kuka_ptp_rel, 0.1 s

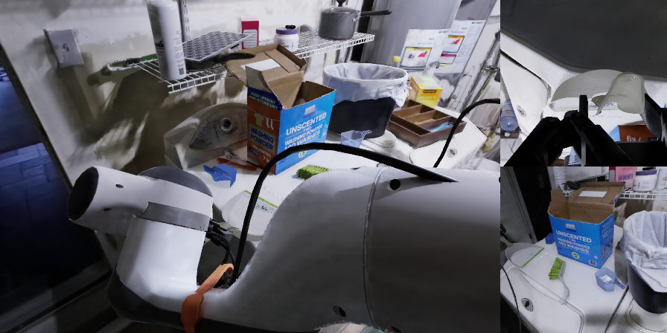R joints -63 -53 105 -109 15 104 110, 390 343 89, 16 -62 -76, 97 26 -1, 55. Camera 11 535 570, 65 -48 -58, -59 -81 1

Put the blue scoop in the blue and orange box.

GRIP(55.2)
